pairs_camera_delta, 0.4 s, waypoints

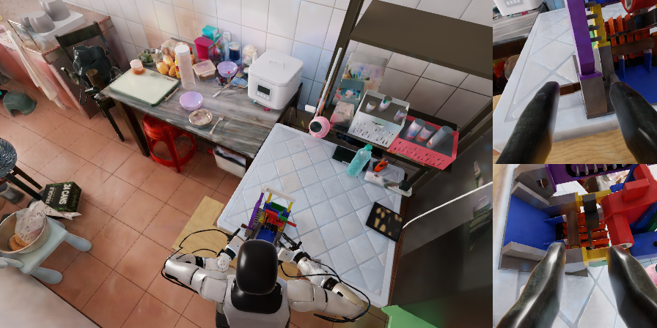R 154 324 1104, -51 -50 70, 41 -86 -31, 32. L -12 307 1129, 54 -54 65, 79 58 -17, 43. Camera 1199, 2 -57 -82

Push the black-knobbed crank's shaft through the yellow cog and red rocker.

R: position x=+50 y=+33 z=-5 rotation rx=-15.3 ry=+3.2 rz=+23.4 grip=+1 | L: position x=-11 y=+21 z=+5 rotation rx=-12.1 ry=-7.3 rz=+24.9 grip=+1
